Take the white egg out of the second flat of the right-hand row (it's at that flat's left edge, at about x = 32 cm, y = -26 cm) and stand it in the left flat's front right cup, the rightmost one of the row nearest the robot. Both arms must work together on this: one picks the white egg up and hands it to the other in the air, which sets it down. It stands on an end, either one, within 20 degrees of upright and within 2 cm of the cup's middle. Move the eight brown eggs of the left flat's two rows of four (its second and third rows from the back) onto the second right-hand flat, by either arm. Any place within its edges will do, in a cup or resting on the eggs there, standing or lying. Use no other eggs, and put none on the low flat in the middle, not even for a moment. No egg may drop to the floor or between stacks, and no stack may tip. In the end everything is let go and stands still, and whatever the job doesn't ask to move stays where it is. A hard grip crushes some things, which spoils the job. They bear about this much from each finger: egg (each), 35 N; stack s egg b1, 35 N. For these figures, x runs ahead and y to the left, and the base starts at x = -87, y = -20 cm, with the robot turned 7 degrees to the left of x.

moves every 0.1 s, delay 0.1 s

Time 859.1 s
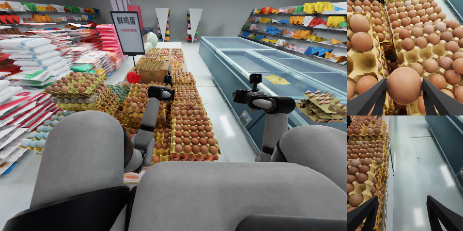C546 R597584371507541591600500492060e587604260 L496602393520557580597499476044e467599282

L524517513e527502502
L529519512
L519514506
L512512506500500500500
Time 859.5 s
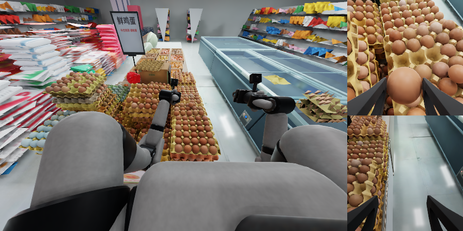C546 R597584371507541591600500492060e587604260 L506610398519557580597500477044e476599283

L511512509
L514514509500499500500e520499502
L508505505e518501500
L510502504
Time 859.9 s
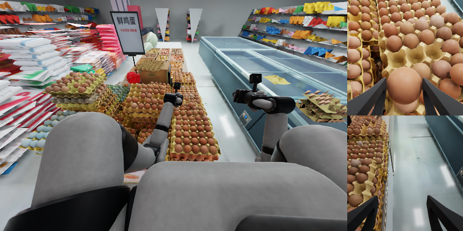C546 R597584371507541591600500492060e587604260 L509616400517558580598501478044e480599284

L507505505
L506508505
L505505504
L504503504500499500500e512499501
